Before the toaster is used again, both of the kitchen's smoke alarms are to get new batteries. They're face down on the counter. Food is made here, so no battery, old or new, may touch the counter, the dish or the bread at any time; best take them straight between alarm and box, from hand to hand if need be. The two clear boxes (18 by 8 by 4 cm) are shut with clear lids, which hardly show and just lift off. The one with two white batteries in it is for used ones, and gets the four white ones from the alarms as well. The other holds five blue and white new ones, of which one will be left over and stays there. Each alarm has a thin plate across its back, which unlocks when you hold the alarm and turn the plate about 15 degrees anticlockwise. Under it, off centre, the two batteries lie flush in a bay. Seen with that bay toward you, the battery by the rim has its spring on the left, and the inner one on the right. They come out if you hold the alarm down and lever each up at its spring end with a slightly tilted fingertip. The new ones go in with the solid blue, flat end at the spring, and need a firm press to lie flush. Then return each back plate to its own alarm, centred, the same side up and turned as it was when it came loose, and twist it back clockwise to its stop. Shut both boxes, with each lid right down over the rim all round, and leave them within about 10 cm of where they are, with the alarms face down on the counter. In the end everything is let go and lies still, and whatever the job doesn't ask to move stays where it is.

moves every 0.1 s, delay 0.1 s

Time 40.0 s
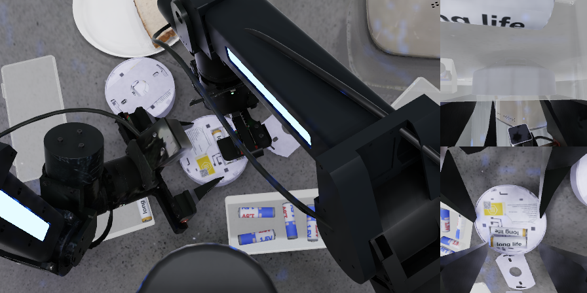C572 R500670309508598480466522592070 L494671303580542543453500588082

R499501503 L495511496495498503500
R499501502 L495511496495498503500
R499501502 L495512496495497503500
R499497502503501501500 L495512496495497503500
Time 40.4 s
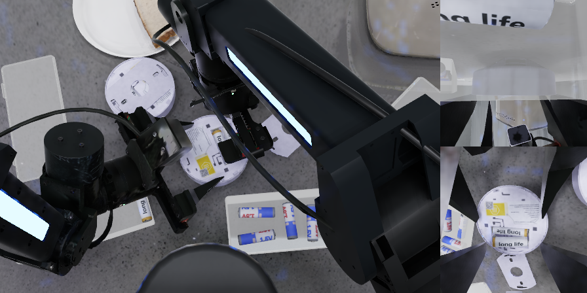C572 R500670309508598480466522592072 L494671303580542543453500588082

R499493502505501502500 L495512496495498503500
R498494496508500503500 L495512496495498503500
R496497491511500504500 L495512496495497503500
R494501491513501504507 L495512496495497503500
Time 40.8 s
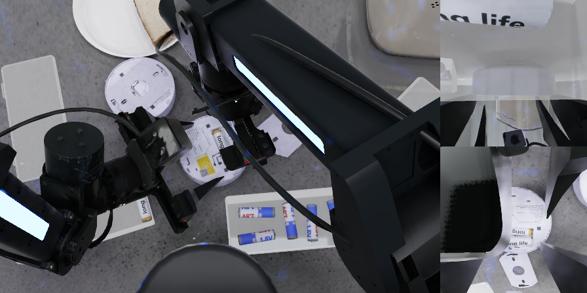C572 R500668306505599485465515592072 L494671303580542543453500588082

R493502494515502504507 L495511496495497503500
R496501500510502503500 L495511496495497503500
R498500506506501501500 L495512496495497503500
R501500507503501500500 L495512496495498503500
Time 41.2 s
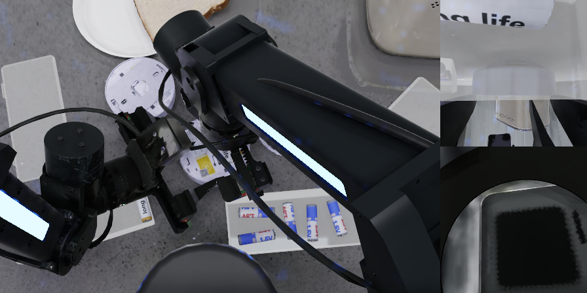C572 R498668302500600497464503593079 L494671303580542543453500588082

R503500504 L495512496495498503500
R503500504 L495512495495498503500
R503500504 L495512495495497503500
R502500504 L495512496495497503500
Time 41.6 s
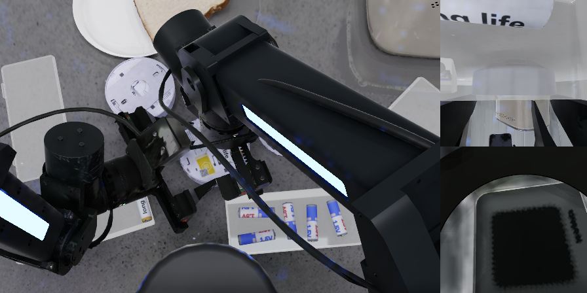C572 R498668303500600498465501593079 L494671303580542543453500588082

R501500502 L495512496495497503500
L495512496495498503500
L495512496495498503500
L495512495495498503500
L495512495495497503500
L495512495495497503500
R500505501 L495512496495497503500
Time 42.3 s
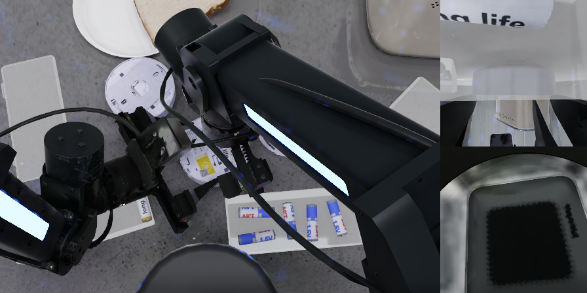C572 R498668303500600499465501594079 L494671303580542543453500588082

R501511501 L495512496495498503500
R501513500500499500500 L495511496495498503500
R501513499 L495512496495498503500
R500508499 L495512495495497503500
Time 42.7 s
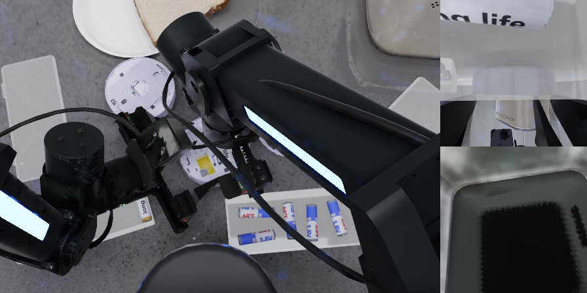C572 R498671304500600500465500594079 L494671303580542543453500588082

R500506499 L495512495495497503500
R501506498 L495512496495498503500
R501505498 L495511496495498503500
R501505498 L495512496495498503500
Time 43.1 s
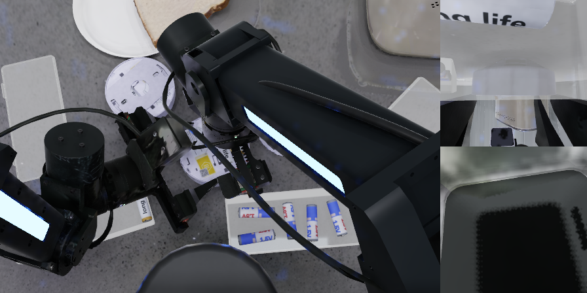C572 R498671304499600501465499594079 L494671303580542543453500588082

R501506498499498499493 L495512495495498503500
R501506498499498499493 L495512495495498503500
R501505498499499499492 L495512495496498503500
R500504499 L495512495496498503500
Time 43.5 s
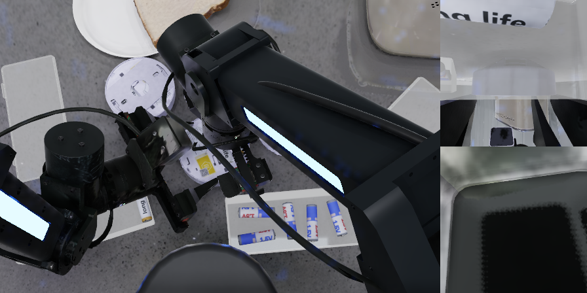C572 R498671304500600500464500593074 L494671303580542543452500588082

R500504500500500500495 L495511496496498503500
L495511496495498503500
R499501501500500500494 L495512495495498503500
R499501501500500500494 L495512495495498503500
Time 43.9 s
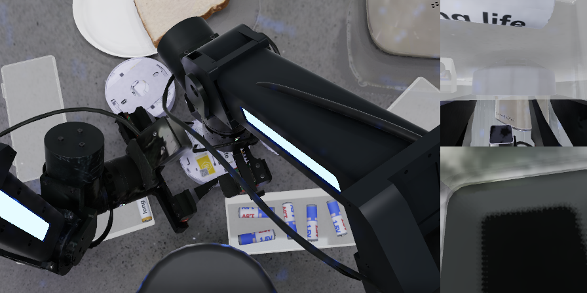C572 R498672303501600499464501593070 L494671303580542543453500588082

R499501501500500500490 L495512495495498503500
L495512495496498503500
R499499501502500501490 L495512496496498503500
R500497501504500502490 L495511496496498503500
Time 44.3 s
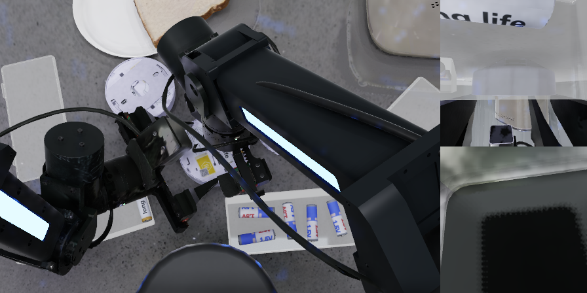C572 R498672303501600499464501593069 L494671303580542543453500588082

R499495502507500503490 L495511495495498503500
R499494502509500503490 L495512496495497503500
R499493502509500503490 L495512496495497503500
R499493502510500503490 L495511496495497503500
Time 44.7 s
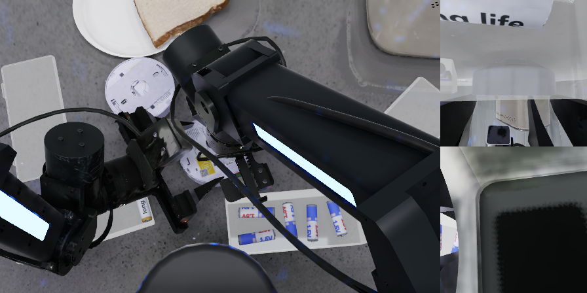C572 R498672303497600507464492593069 L494671303580542543453499588082

R499493502509501503490 L495512496495497503500
R499493502508501502490 L495512496495497503500
R499494502505501501490 L495511496495497502500
R499495503 L495512496495497502500
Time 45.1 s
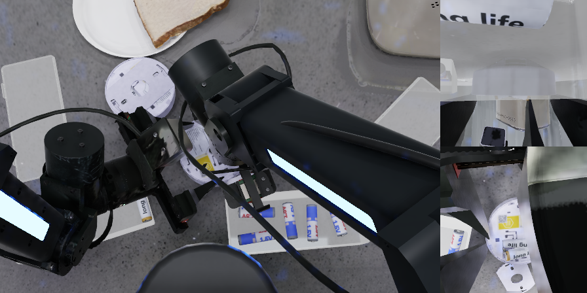C572 R498671303493598516464483592068 L494671303580542543453499588082

R499495502 L495511496495497503500
R499495502 L495511496495497503500
R500496502 L495512496495497503500
R499496502 L495512496495498503500
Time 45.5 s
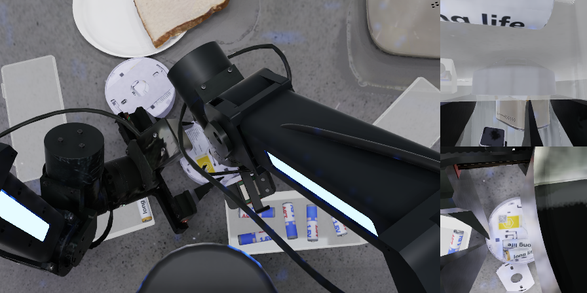C572 R498671303494598517464482591068 L494671303580542543453499588082

R500496502 L495512496495498503500
R500497502 L495512496495497503500
R500497502 L495512496495497503500
R500497502 L495512496495497503500
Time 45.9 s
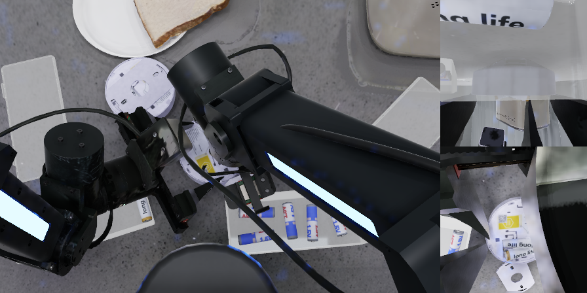C572 R498671303494598517464482592068 L494671303580542543453499588082

R500497502 L495512496495497503500
R500498501 L495512496495498503500
R500498501 L495512496495498503500
R500498501 L495512495495498503500
L495512495495498503500
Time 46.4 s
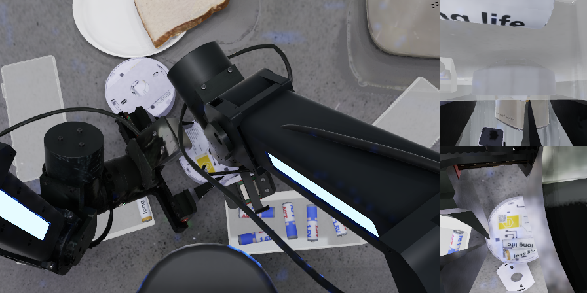C572 R498671303494598517464482592068 L494671303580542543453500588082

L495512495496498503500
R500499501500500501514 L495512495496498503500
R500499501500500501509 L495512495496498503500
L495512495495498503500
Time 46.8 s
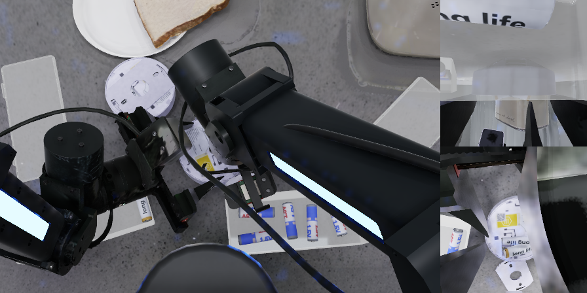C572 R498669304493598519465480592075 L494671303580542543453500588082

R500507495 L495511496495497503500
R500507494497499499500 L495512495495497503500
R500506495 L495512496495498503500
R500504495 L495512496495498503500
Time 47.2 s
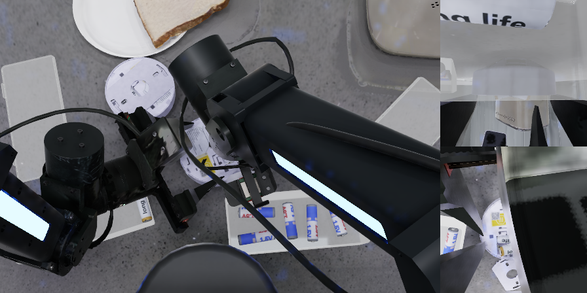C572 R498668305493598520466479591077 L494671303580542543453500588082

R500499495497499499500 L495512495495498503500
R500495496495499498500 L495512495495498503500
R500490497496499499500 L495506496497497502500
R500487500498500500500 L496500496498496501500
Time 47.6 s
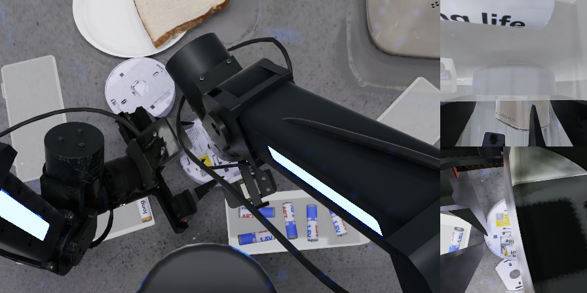C572 R498668304494599516465483592077 L494671303580542543453500588082

R505490498499494499500 L488490492500496499500
R510492497500489498500 L483479488501498498500
R522495492500477495487 L484478491503500497500
R530496488499466494487 L492476496506502496500
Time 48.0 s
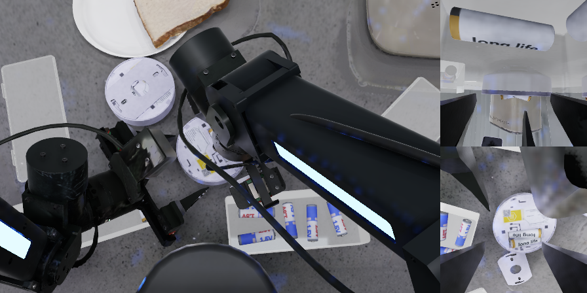C572 R501666301495599512455487588074 L487671298576546546447503585082

R538496485499455493480 L500481500501501497500
R543497482498448493486 L506483505496500498500
R545497481498444493480 L511486509484493501488
R545497481498442494487 L513488511474487504488
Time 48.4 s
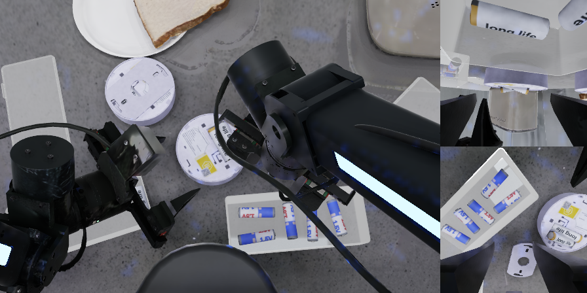C572 R517666293498600506415496552048 L486668297574551545444509582080

R540500483498447496484 L514490512466479507482
R535503486498453498490 L513493511461474509487
R524506492499466499491 L513493511461468511481
R514507497500476500500 L513493511463464513487
